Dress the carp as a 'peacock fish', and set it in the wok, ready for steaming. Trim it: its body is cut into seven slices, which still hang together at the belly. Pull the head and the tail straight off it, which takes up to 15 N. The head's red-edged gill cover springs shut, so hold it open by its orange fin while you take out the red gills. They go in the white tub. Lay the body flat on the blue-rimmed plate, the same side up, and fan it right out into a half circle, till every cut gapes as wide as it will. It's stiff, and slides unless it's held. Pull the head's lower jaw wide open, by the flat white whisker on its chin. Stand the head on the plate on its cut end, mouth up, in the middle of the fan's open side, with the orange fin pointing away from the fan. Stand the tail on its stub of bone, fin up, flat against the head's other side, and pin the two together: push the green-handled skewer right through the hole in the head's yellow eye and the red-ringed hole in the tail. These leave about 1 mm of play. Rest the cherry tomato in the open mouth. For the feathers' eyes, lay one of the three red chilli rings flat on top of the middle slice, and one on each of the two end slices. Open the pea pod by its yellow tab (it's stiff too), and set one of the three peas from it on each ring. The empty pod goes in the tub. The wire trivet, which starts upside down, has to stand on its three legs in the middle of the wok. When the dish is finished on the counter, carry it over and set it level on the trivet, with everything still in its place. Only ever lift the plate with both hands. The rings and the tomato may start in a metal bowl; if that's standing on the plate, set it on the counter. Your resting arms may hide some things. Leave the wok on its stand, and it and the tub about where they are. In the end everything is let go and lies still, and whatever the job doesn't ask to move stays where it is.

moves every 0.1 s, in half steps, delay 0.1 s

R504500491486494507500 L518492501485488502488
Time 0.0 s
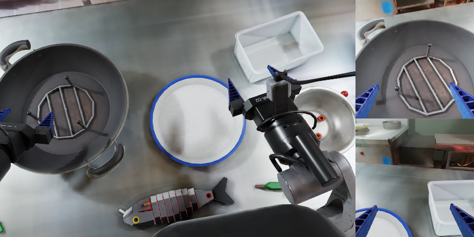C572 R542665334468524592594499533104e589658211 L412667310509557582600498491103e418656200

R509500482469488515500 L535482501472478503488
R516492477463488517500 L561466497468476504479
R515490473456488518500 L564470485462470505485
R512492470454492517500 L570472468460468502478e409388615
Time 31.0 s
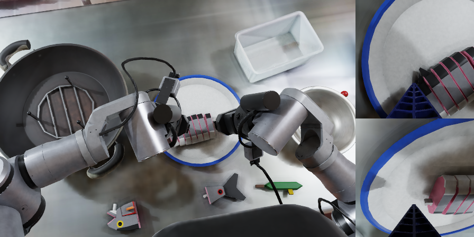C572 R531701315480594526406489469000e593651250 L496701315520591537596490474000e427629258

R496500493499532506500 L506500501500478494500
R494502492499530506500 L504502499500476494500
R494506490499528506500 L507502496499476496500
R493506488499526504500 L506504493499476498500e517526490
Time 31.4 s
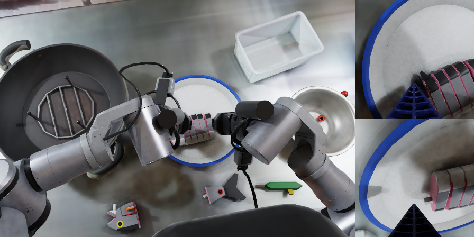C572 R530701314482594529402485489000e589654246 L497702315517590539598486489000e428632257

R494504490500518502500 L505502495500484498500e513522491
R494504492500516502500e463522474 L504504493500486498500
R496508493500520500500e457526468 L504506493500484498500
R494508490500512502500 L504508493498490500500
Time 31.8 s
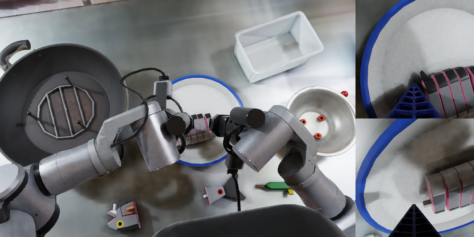C572 R529703313486594532402484506000e584658242 L497702314513590543599484504000e431635256

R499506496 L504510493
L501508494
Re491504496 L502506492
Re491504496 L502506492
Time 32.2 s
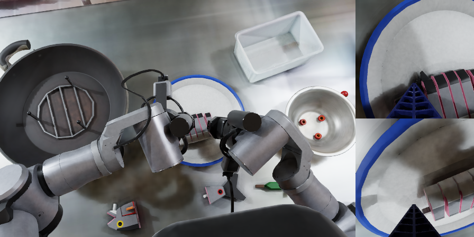C572 R529704312486594532402483506000e581660240 L497703314512590543599484505000e432636256

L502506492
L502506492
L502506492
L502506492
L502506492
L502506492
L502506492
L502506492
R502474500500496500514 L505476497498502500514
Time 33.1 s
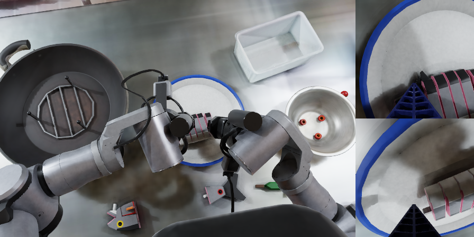C572 R529704312486594532402483507000e581660240 L497703314512590543599484505000e431635256

R506448501500492500506 L505446503498502500507
R502454507504474499513 L495452495500516502529
R500476506505458497509 L484472481499530504524
R499492504505450495523 L480496472499542506538
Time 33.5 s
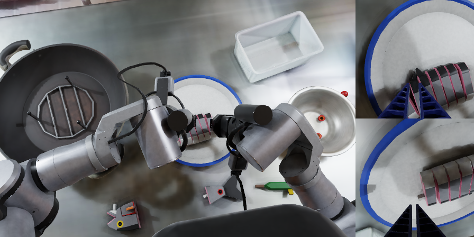C572 R529697311482594530402484493011e583658243 L497696312515591540599485497022e429632257

R496494507507448496517 L482502475501550504524
R495498505505446495525 L481504477501552504530
R495496505505446497517 L485500480501552504519e467490485
R497496505505448497524 L489498479503554505517e472492487
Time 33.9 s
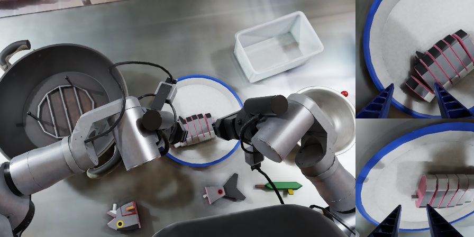C572 R528697311474594524412487454041e591653247 L494696307525591532591489461065e421629255

R497498505505448495516 L491496479505554503508
R495498505507446496524 L495498480505552503505
R493498504505446497517 L497500479507552506500
R495498503503448497522 L500504485507546506500
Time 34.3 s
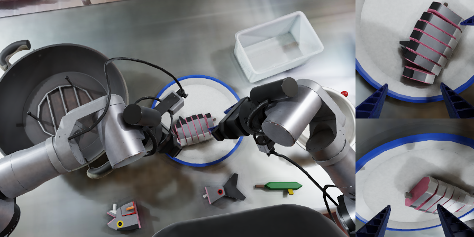C572 R526696311468594514441492420075e596647253 L493696302534591522565494424077e416626253

R495498505505448495514 L501508490507540504500
R495498505505448495510 L501508496505528503500
R493498504505448497500 L498506500503520503500
R497498503505448495500 L500502502502510500500
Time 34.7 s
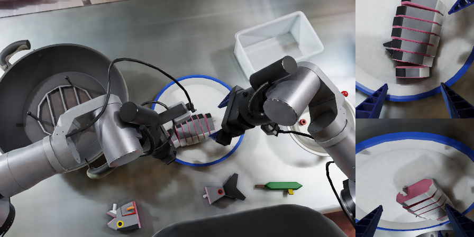C572 R524696311466594506472496404090e596643260 L493698300536591518547498412077e415625254

R498500501503448495500
R497500503503452495500
R499502504503460497500
R498504500502472499500
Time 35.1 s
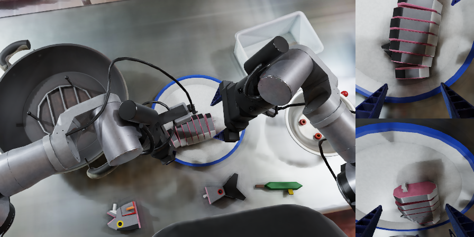C572 R524696312469595496512499401091e592639267 L494698300537591517545499411077e415625254

R498504500500480498500
R498502500500490498500
Re504490507
Re507492504
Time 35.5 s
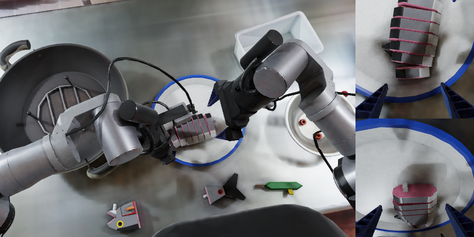C572 R524697311470595493520500402091e591637269 L494698300537591517545499411077e415624254

hold
hold
hold
R498510500 L507510506502496500500
R494520499 L510518509501494502500
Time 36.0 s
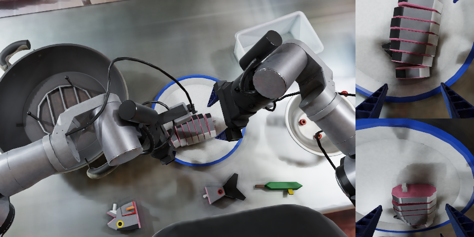C572 R523697312470595494520500402091e591637269 L493698301536591518546499411077e416625254

R495524495500498500500 L513522505501496502500
R495516495 L507512504
R497514497 L506510500
R495514497 L506510500
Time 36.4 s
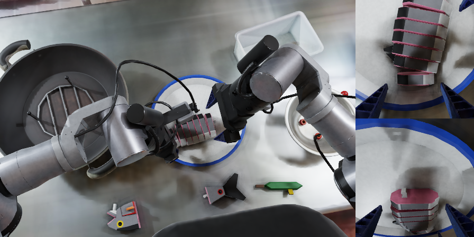C572 R523700311470595494521501402091e591638269 L495701302535592520548501412077e418626255

R495516497 L506512500
R495514497 L506510501
R495514497 L506510501
R495514495 L506510501
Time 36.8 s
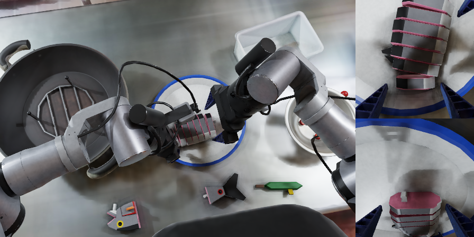C572 R522703311470595494521501402091e590639268 L496703302535592520549501413077e419627255

R497510495 L504508499
R499506498498498501460 L504504499500500500460
R498502500498498501460 L504502499500500500460
R496500499500500500460 L502500499500500500460
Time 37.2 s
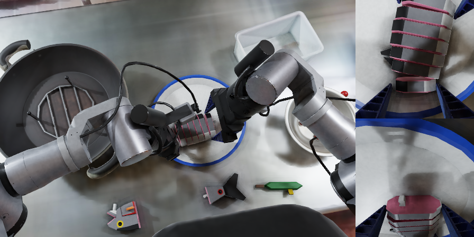C572 R522704311470595493521500402075e590639268 L496704303535592520549501413060e419628255

R497500497500500500460 L500500498500502500460
R497500497500500500460 L502500499500502500460
R496500499500500502460 L502500499500500500460
hold
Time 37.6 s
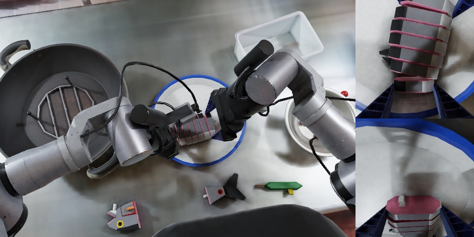C572 R522704311470595494521500402072e590639268 L496704303535592520549501413056e420628255

hold
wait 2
R500494500 L500494500
R501488502 L500486500500502500490
R505484503500512500490 L500484502500494498490
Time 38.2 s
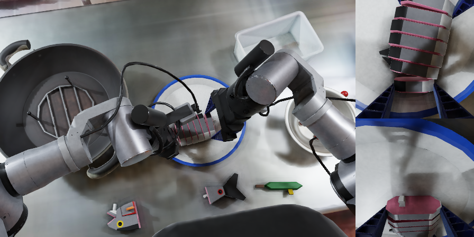C572 R522704311470595493521500402072e590639268 L496704302534592520549501413056e420628255

R513484507500524498490 L499484506500484498490
R515490504500530498490 L499490506500480498490
R515494504502532500490 L500492506502482500490
R512496503502518500490 L501496504502490500490
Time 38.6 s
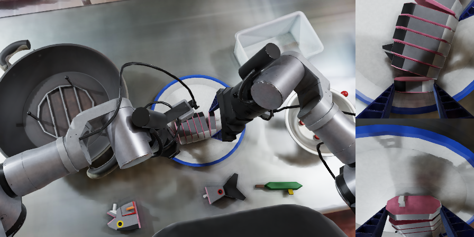C572 R524702311469595498504499400072e593640266 L495702303532592523558500419056e419628255

R511496505502520500490 L503496505502490500490
R513496507500528498490 L500496508500486498490
R511496505500520498490 L503498505500490498490
R511496505502522500490 L502498509500488500490
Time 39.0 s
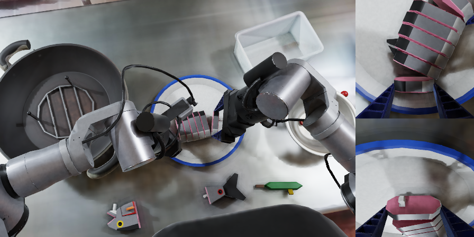C572 R525702311470595503487499401072e596641262 L495702303530592526565500424056e420629255

R515498506502532500490 L501496511500486500490
R509496504502522500490 L502496509502490500490
R503496505502506499490 L500496506
R501496504 L501498504
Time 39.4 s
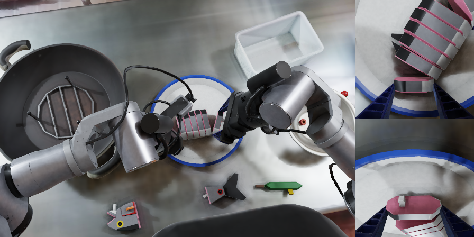C572 R527702312470595508472499404072e597643259 L495701305528592529570501429056e421629255

R501496502 L501498502
R501498502
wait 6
R506500501500516500490 L500500506500494498490
R509500504500532500490 L499500512500486498490
R510500501500536502490 L500500515498484500490
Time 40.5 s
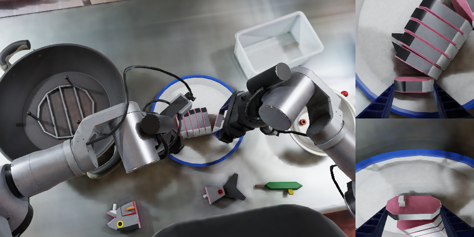C572 R528701313473595512461500408072e597643257 L495701306527591531574501432056e422630255

R508500500500536502490 L500498516498484500490
R506500500500538502490 L500498516500484500490
R506500501500538502490 L500498516500484500490
R504502499498538501490 L500500516498486500490
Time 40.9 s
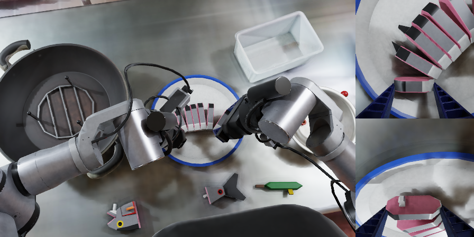C572 R531701313476595518440500420072e597646254 L495701309524591533580500440056e424631256

R502502499497536503490 L499498518499486498490
R500500498497536505490 L499498518499484496490
R500500498497536505490 L502498517497484495490
R499502498497536505490 L502500515497486495490
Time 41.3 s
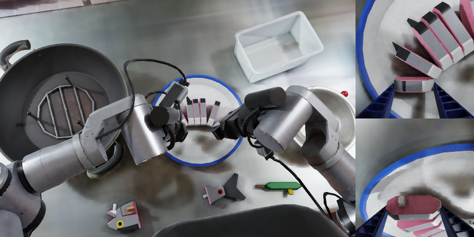C572 R532701313480595523421497439072e595649250 L495701312522591534586498449056e426631256

R497502497497536505490 L503500513497486495490
R497500497498534508490 L503498511498484493490
R495500497498534508490 L503498511496484491490
R493500494496534509490 L503498511496484491490
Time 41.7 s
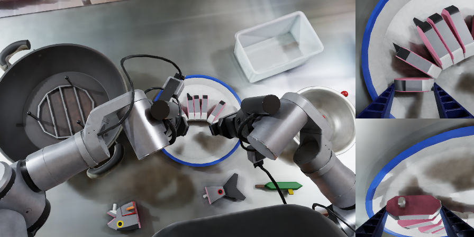C572 R532701313483595527407493465072e591653247 L495701315522591535591494459056e427632257

R491502494496532509490 L506500510496482491490
R492504492498532508490 L507502504498480493490
R490506489498532508490 L506504500498480493490
R487506486498530508490e481512485 L505506495496480493490
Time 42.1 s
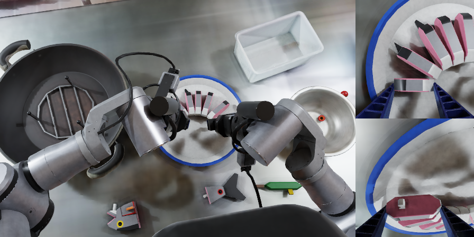C572 R532701313485594530402489485072e587656245 L496701317521590537595490470056e428633256

R487508486498530508490e475514483 L506506493496478493490
R486508488499526506490 L506506491497478495490e511524488
R487508486499524506490 L507508489499480496490e514526487
R490506489499516504490 L507506489499486496490
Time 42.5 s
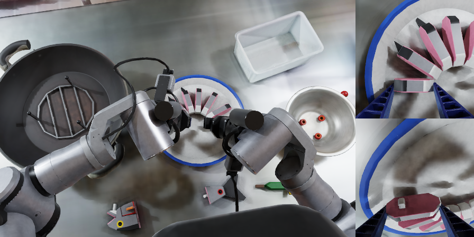C572 R530702312488594532401485506072e582659241 L496702317518590539598487485057e430636255

R490508491500514502490e463516476 L507506489499488498490
R490508491500514502490e457518473 L506506491499486498490
R492508492498508501490 L506506491499492498490
R495508495 L506506493
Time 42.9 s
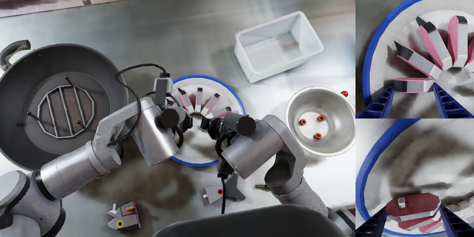C572 R529703310490594534403484516072e576662238 L496703316516590541599485495057e431639254

R497508497 L506506493
R497506497 L506504493
R497506497 L506504493
R497506497 L506504493
R497506497 L506502493
R497506497 L506502493
R497506497 L506504493
R497506497 L506504493
R497506497500502502514 L506502493498502500514
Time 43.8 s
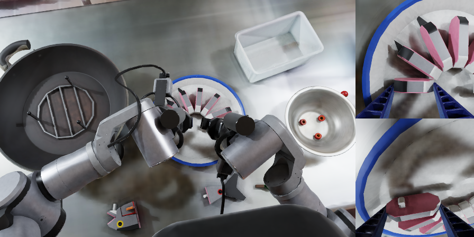C572 R529703310490594534403484517072e576662237 L496703316516590541599485495057e431639253

R497506497500502502512 L506502493498502500512
R497504497500500502510 L506502493498500500510
R501504496
R503504497
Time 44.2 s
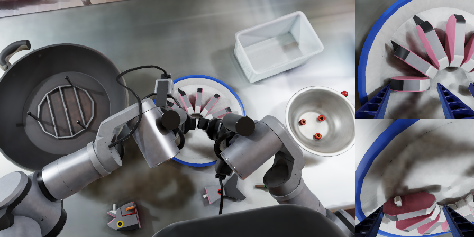C572 R528703310489594534403483517083e575662237 L498703315516590541599484495067e432639253

hold
R503472497500498498500 L497472495500498502500
R501442494500494498500 L496440491499494504500
R500438494504476501491 L492428492500480508495
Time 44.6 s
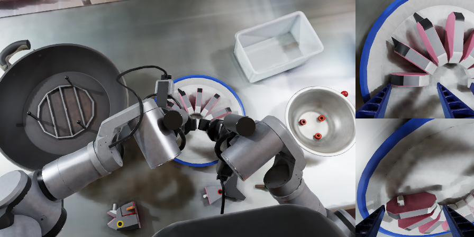C572 R529700309490594533403484516083e576662237 L497700314515591540599486496067e433638254

R504452491506460500491 L488438491498466516495
R513470483507454498484 L487446480499458520491
R512478476507450498489 L481446477499454520494
R514488470505448497484 L475454469498452522491e537424551
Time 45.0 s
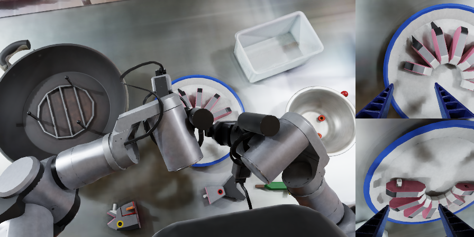C572 R529692306480593531402484486068e584659240 L494688310493592539597498523059e440632261

R514492469507448498489e584464495 L472456466499450520493e526372567
R515498467507448498484e586458493 L459456467504452526490
R517502465505446495489 L462458463504452526493
R513500464505446497484 L469466453502452523490
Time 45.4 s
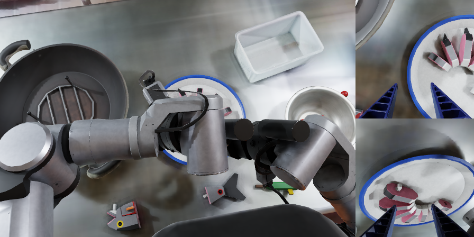C572 R530691299470592525416487448048e599652238 L488680301467589530582511556048e447613270

R513500466507448498489 L469466451505450520493
R515500467507448498484 L474472442505450520490
R513500464505448497489 L477478438506450518493e548444500
R515498467505448497487 L480488433508450517489
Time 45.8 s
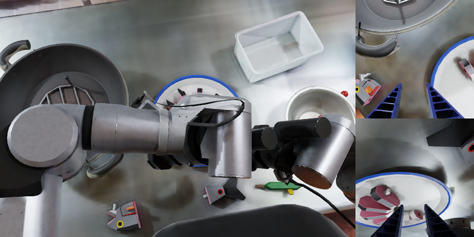C572 R532690290462592514447491416026e609645236 L482674286444582513549520585034e458599273

R514498469505448497492 L483496430509450515493
R516496471505448497495 L487514420509450513493
R512494470505448497500 L489526421512448511500
R511492472507448498500 L486550418512450509500e515510498
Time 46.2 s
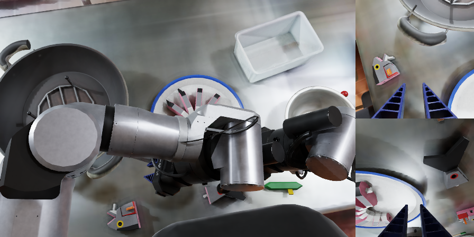C572 R534690284460592503479495402019e613639238 L480675272436577498516516597025e463597272

R512494470505448497500 L483566421515452506500e511510499
R511494472505454497500 L473568446517460504500
R510494476505460497500 L468570457514466502500
R509496482503472497500 L470554474512474501500
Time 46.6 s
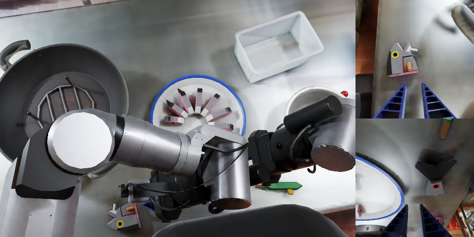C572 R536688278462592493515499401018e615636242 L476688259436576485483505598024e463600272

R507498489500480498500 L475538483508482500500e485506500
R503500495500490498500 L487518493504492499500e494496500
R504500499 L494504499
R504500499
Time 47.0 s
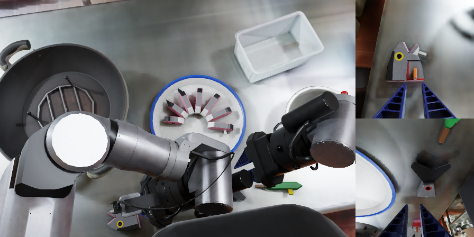C572 R536688276464593490527500404018e615634244 L472694255438576482473500596024e461603272

hold
hold
hold
hold
hold
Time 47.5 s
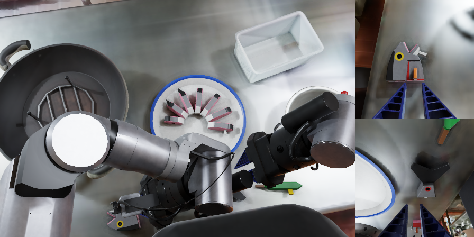C572 R537688276464593490527500404018e615634244 L472694255438576482473500596024e460603272

hold
L492512500
L486520498
L483520496
L489512495
L491510496
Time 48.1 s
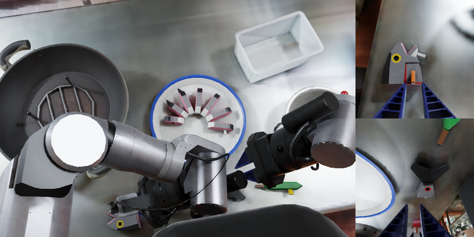C572 R537688276464593490527500404018e615634244 L470697255438577483473500596024e459604272

L491512496
L491512496e484518498
L491510496e482518497
L491510494500498498500
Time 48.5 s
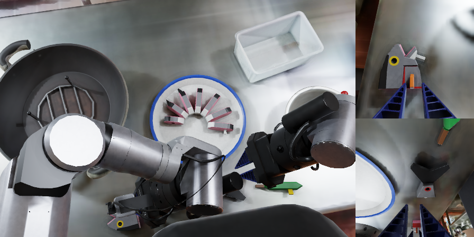C572 R537688276464593490527500404018e615634244 L469699255438577483473500596024e458606272

L491510496
L495508495
L497504495498500501476
L499502498498500500476
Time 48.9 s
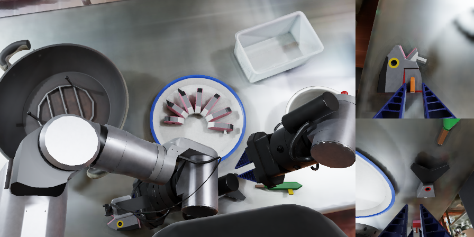C572 R537688276464593490527500404018e615634244 L468701255439577483472499596012e456607272

L499500498500500500488
L499500498500500500495
L500502498500502500495
L500502498500502500495
